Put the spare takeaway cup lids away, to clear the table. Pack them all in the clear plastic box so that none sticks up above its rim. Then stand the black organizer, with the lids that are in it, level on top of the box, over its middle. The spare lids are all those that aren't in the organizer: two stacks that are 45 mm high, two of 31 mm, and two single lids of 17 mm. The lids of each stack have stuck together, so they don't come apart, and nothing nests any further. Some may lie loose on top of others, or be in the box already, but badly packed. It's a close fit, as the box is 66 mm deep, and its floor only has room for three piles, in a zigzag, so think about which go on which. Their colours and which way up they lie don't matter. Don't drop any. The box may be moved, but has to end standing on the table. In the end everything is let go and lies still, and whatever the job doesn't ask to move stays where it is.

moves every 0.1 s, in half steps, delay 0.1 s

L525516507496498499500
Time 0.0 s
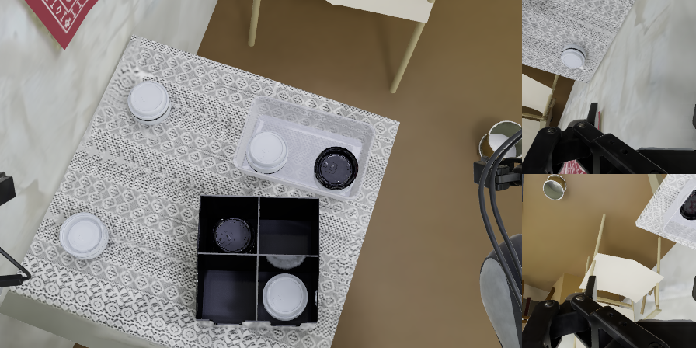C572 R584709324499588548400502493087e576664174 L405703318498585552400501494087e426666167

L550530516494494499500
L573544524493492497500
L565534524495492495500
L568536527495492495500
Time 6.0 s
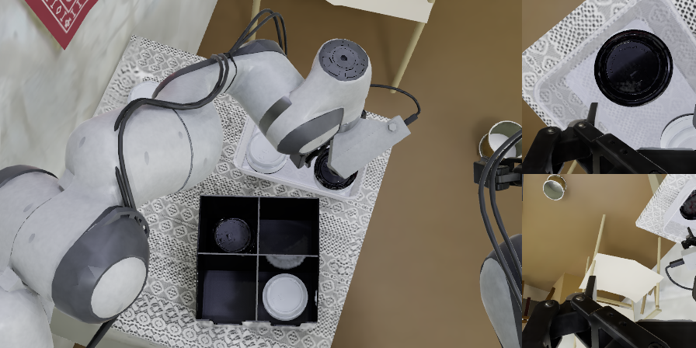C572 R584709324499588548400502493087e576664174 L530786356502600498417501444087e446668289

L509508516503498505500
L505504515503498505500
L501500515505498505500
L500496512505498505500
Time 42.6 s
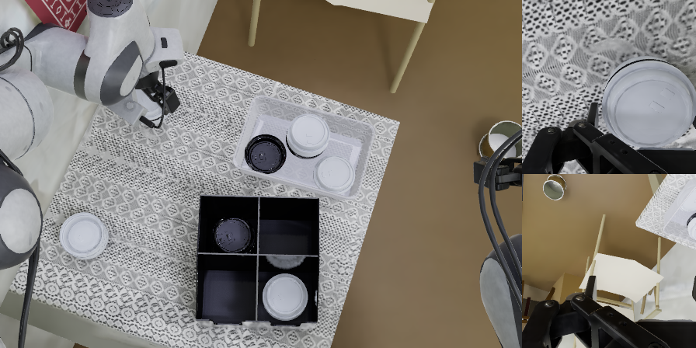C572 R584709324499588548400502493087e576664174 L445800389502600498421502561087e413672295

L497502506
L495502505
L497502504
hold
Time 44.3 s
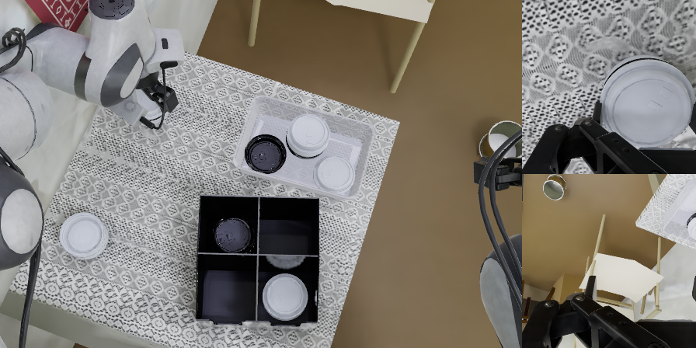C572 R584709324499588548400502493087e576664174 L445800390500600500421500561080e413671295

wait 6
L504472499
L509442496
L536418482500508500490
L562402465498514500490
L580416444494518501490
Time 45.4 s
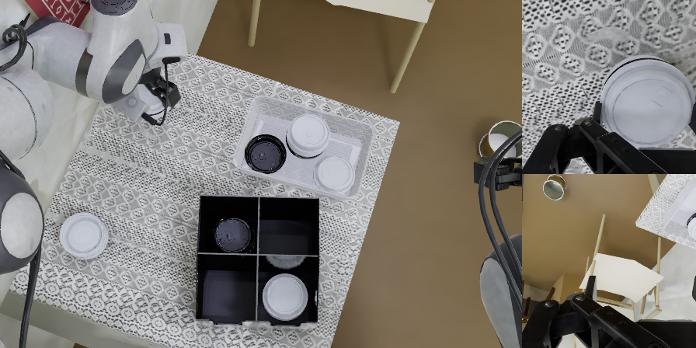C572 R584709324499588548400502493087e576664174 L448795391500600503422498563080e414669293

L586436433492520500490
L585454429492520499490
L556472443492514499490
L551474445492514499490
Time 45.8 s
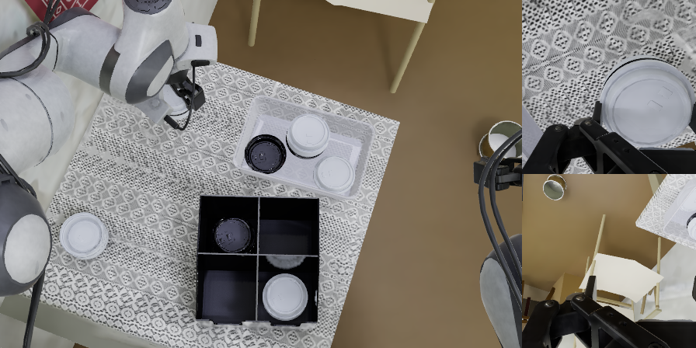C572 R584709324499588548400502493087e576664174 L461786386499600503429497570080e419663289

L555472445492514499490
L568468442493518497490
L554470451493514497490
L556468450492516499490
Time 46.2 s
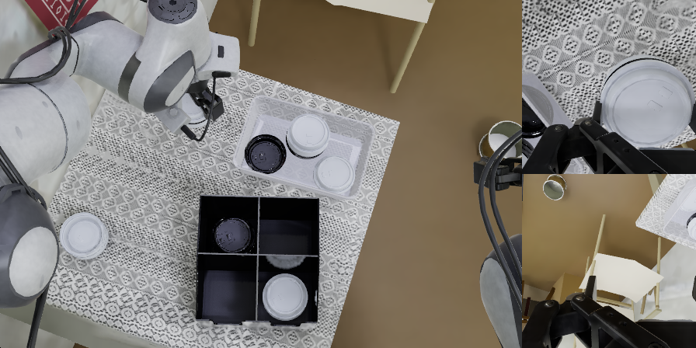C572 R584709324499588548400502493087e576664174 L471784380499600503433497574080e422661287

L559466448492518499490
L570464442492520499490
L552470451492516499490
L554468449492516499490
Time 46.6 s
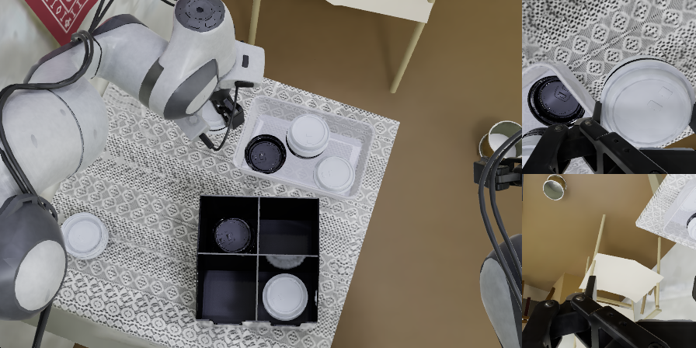C572 R584709324499588548400502493087e576664174 L481781376499600503439497579080e425659285

L557468448492518499490
L568464444492520499490
L550470452492516499490
L552474453492516500490
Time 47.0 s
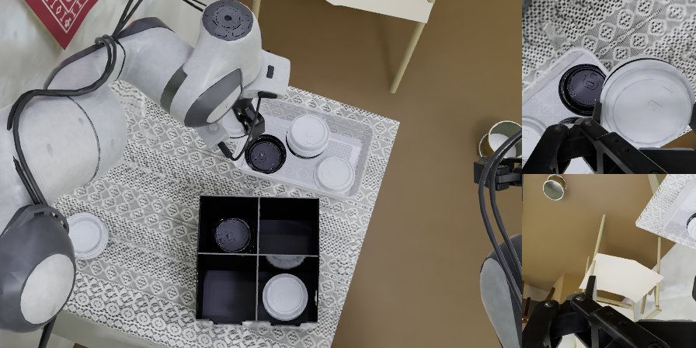C572 R584709324499588548400502493087e576664174 L491778370500600503446497584080e428658283

L549478454492518500490
L549482454492518500490
L547484458492518499490
L533484466492514499490
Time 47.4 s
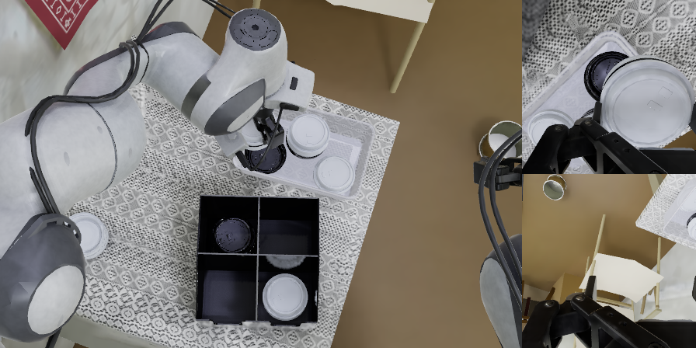C572 R584709324499588548400502493087e576664174 L499777365500600503452497588080e431657282

L517494475492510499490
L506504481492506500490
L501510484492504500490
L503514486494504501490
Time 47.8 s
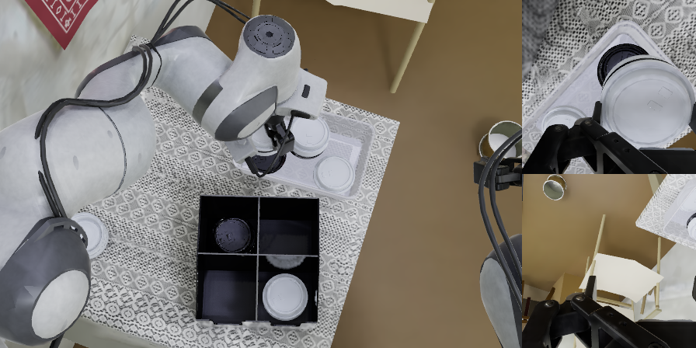C572 R584709324499588548400502493087e576664174 L503777363500600503455498589080e432657282

L504518489494504499490
L506520491494504499490
L505520495
L505518497
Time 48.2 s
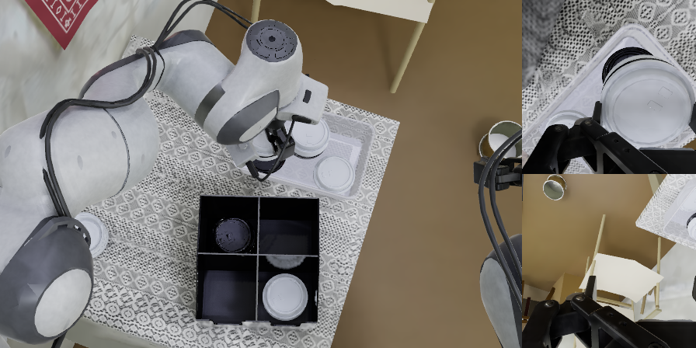C572 R584709324499588548400502493087e576664174 L503779361499600501455498589080e433658282

L506512501
L506508503
L505504505
L505502505
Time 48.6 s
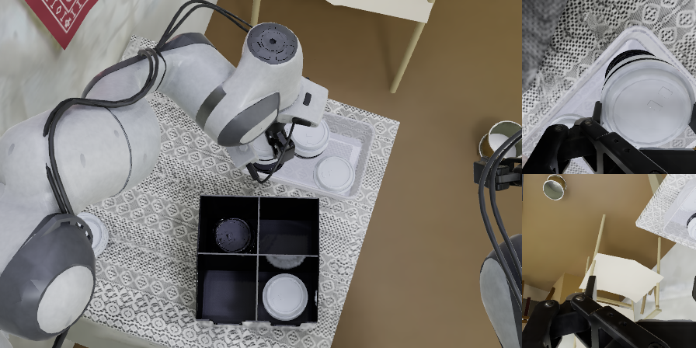C572 R584709324499588548400502493087e576664174 L503781360499600500455499590079e433658283

L505502505
L505502505
L505502505
L505500505
L503500505
L504498503
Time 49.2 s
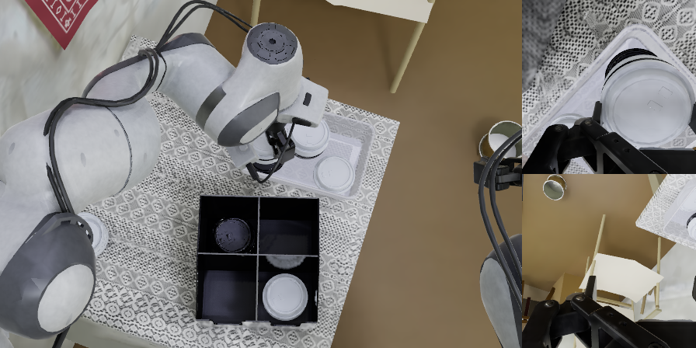C572 R584709324499588548400502493087e576664174 L504781361499600500456500590079e433659283

L502498502
hold
hold
hold
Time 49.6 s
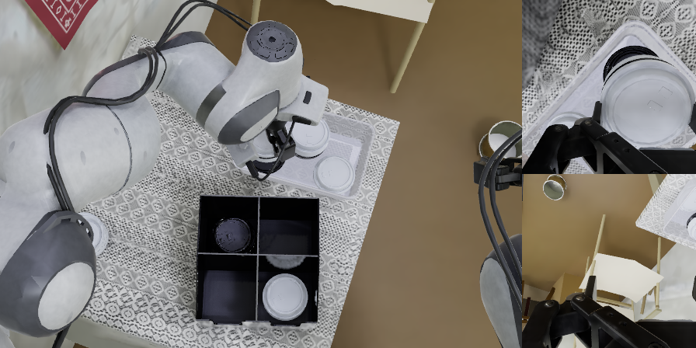C572 R584709324499588548400502493087e576664174 L504781362500600500457500590079e433659284

L499500496
L499500496
L499500496
L499500496
L501500496
L501500496
L501500496
L501498496
L501498496
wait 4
L496510497
L496520497
L496530499
L498536502
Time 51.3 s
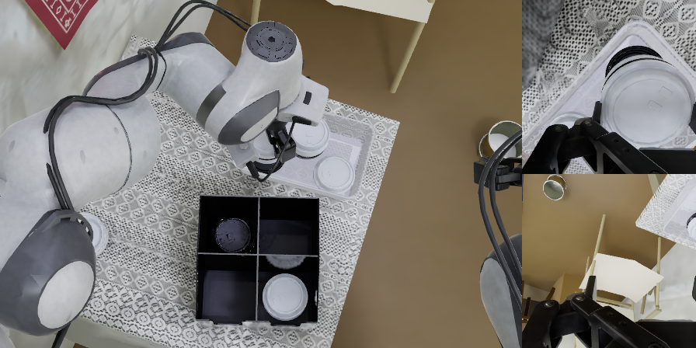C572 R584709324499588548400502493087e576664174 L504782361500600499457501590079e433660284

L497540504
L499540508
L500540510506500501490
L502540513508500501490
